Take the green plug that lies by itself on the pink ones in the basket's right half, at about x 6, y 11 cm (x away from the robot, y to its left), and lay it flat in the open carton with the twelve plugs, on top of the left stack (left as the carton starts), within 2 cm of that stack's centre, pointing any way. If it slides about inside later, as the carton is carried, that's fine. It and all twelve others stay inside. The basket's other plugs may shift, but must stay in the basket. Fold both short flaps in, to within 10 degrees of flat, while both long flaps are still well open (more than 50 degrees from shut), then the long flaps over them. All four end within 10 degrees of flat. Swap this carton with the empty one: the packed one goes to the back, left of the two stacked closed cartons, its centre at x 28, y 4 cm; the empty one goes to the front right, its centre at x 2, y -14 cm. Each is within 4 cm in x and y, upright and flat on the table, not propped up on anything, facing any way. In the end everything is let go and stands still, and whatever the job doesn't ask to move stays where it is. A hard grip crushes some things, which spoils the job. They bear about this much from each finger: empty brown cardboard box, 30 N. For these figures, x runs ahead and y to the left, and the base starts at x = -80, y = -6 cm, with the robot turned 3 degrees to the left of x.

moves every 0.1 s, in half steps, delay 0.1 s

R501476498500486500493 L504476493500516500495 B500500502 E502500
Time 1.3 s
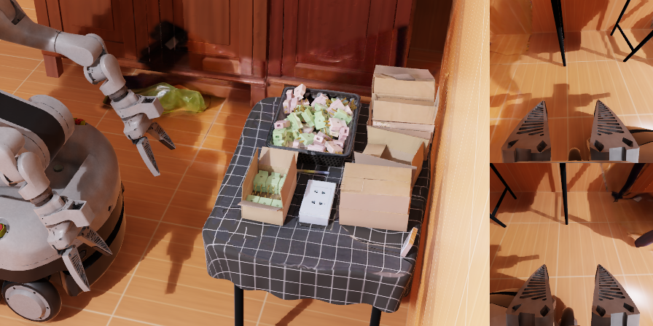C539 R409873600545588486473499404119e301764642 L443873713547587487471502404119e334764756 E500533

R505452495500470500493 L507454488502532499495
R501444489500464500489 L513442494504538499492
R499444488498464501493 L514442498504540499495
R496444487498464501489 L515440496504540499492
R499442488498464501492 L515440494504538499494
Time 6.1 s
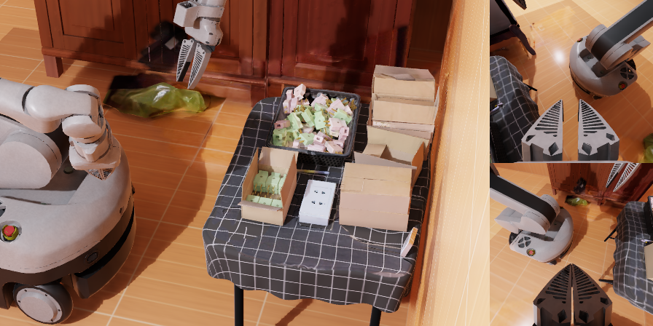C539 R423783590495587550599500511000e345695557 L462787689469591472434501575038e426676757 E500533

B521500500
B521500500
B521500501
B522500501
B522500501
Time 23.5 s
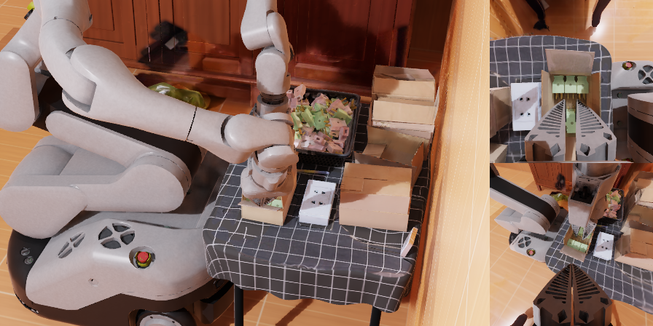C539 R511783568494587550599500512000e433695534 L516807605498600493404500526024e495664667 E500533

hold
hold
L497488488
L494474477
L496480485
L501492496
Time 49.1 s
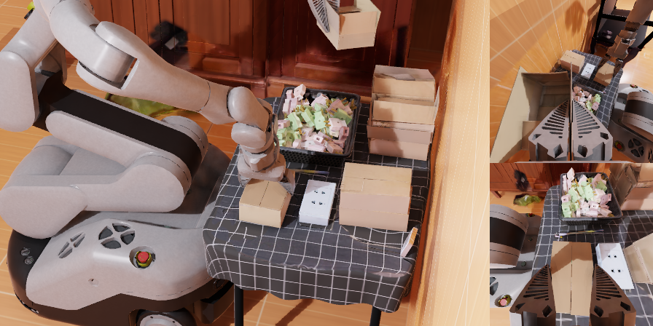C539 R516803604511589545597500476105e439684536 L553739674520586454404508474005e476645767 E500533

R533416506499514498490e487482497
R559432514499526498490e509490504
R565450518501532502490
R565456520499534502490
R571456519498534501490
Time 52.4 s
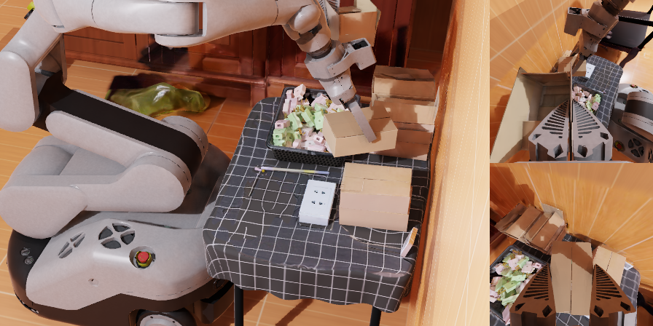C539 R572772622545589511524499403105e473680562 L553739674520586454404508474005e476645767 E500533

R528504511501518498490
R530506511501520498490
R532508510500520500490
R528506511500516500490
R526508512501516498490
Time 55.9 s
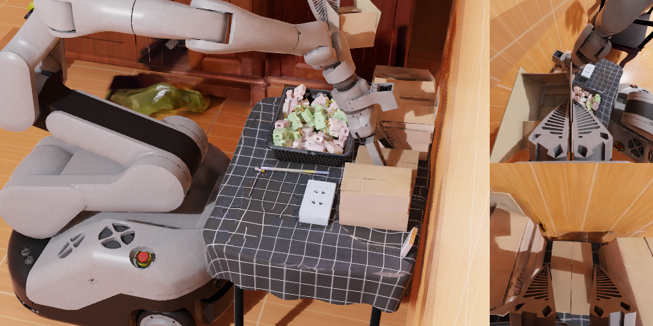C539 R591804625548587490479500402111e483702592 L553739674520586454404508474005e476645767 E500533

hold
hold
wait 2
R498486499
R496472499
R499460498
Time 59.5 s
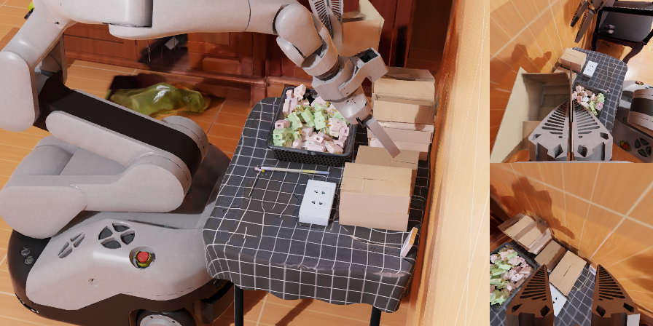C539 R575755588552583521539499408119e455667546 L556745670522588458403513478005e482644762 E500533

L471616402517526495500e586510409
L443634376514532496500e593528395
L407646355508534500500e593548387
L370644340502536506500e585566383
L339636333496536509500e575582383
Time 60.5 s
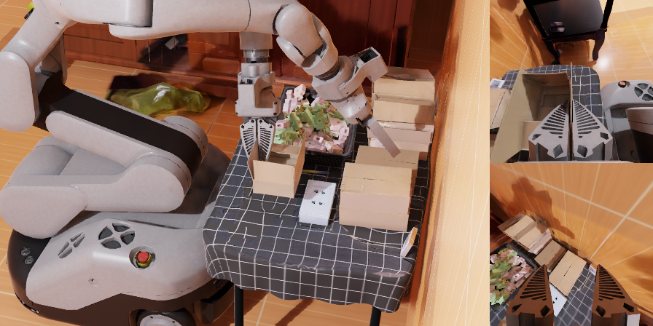C539 R575755588552583521539499408119e455667546 L507793604501587451404515524005e513667716 E500533

L456512481497504505500e502520485
L484504496
L496500499
hold
hold
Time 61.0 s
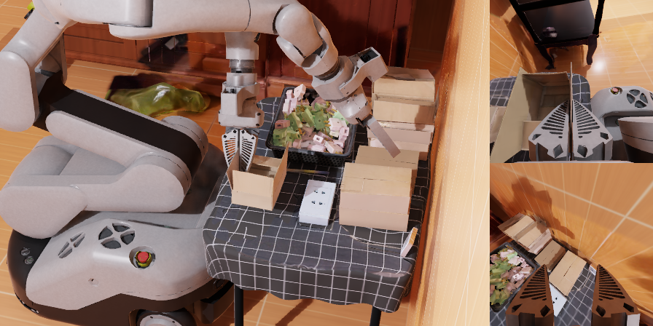C539 R575755588552583521539499408119e455667546 L498796600498586449404513526005e514672711 E500533

L498514501
L498526501
L498526499
L498524499
L500528500
L500526500
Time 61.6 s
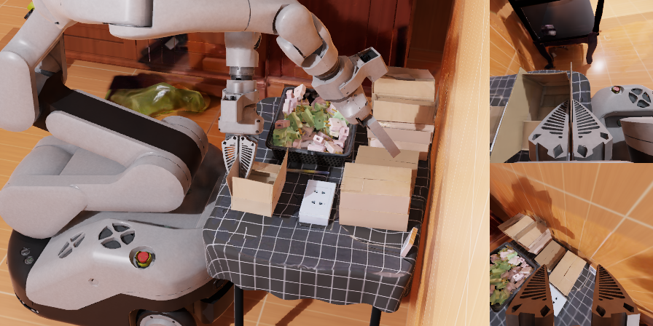C539 R575755588552583521539499408119e455667546 L498800600497586449404513526005e514675710 E500533

L498526499
L499528498
L500526500
L498524501
L498524499
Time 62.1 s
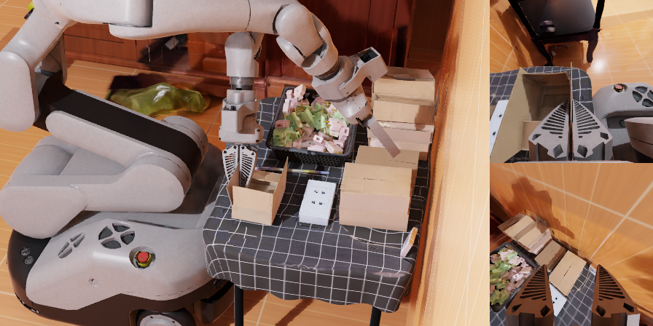C539 R575755588552583521539499408119e455667546 L498808600497586449404513526005e514680709 E500533

L499516498
L500506500
L500500500499500498525
L502500499499500498525
L498502501500500500514
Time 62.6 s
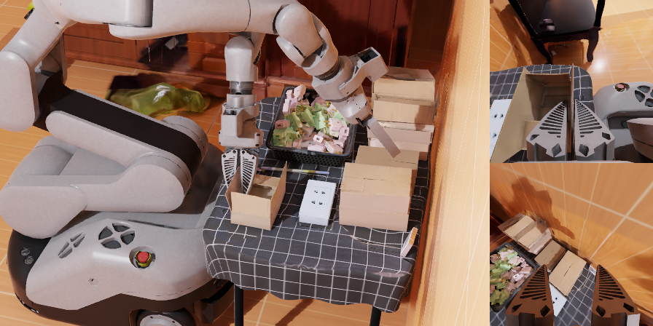C539 R575755588552583521539499408119e455667546 L498810600498586449404513526022e514682708 E500533

hold
hold
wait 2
L501482510
L501464520
L507448527
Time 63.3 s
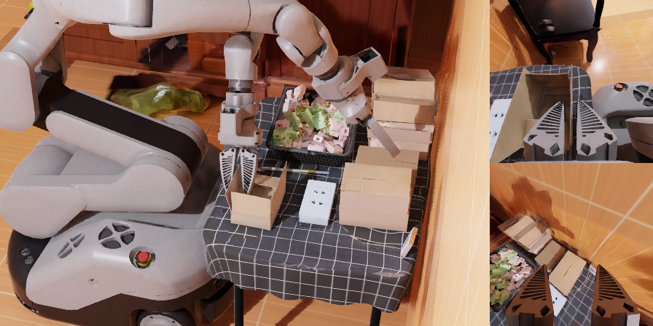C539 R575755588552583521539499408119e455667546 L497808601497586449404513526028e514680710 E500533

L511436528
L513432528
L513432528
L515430533
L516428539
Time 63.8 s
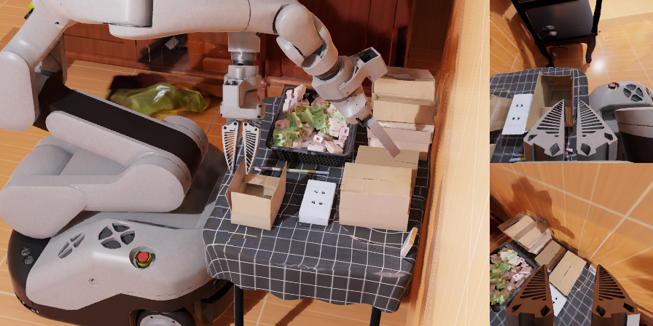C539 R575755588552583521539499408119e455667546 L499795607497586449404513526028e513671719 E500533

L519422551
L522418560
L516446539
L512478513
L503496503
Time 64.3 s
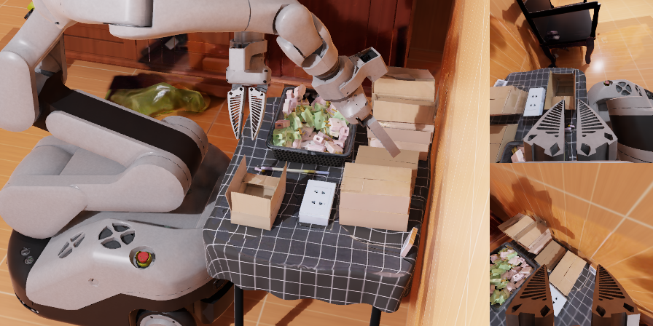C539 R575755588552583522539499408119e455667546 L502778619498586449404513526028e508659734 E500533

hold
hold
hold
hold
hold
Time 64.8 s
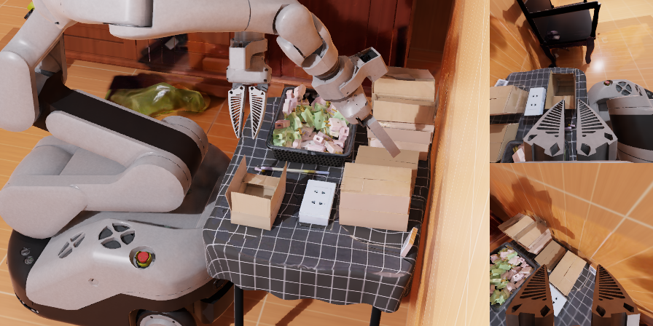C539 R575755588552583522539499408119e455667546 L503778619498586449404513526028e507659735 E500533

hold
hold
hold
hold
hold
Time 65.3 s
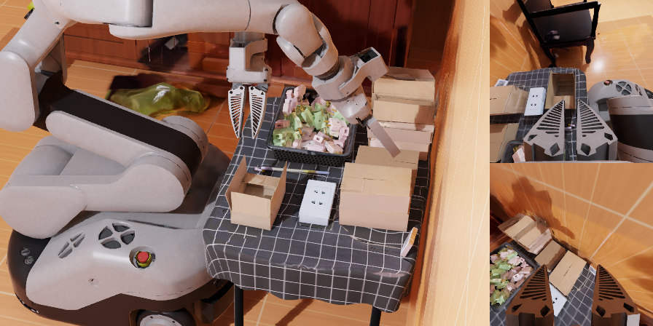C539 R575755588552583522539499408119e455667546 L503778619498586449404513526028e507659735 E500533

hold
hold
hold
hold
hold
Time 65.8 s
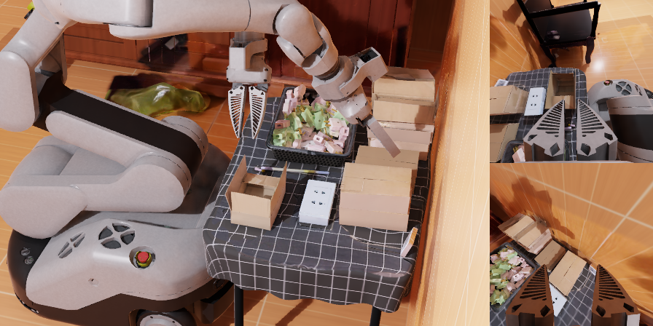C539 R575755588552583522539499408119e455667546 L503778619498586449404513526028e507659735 E500533

done
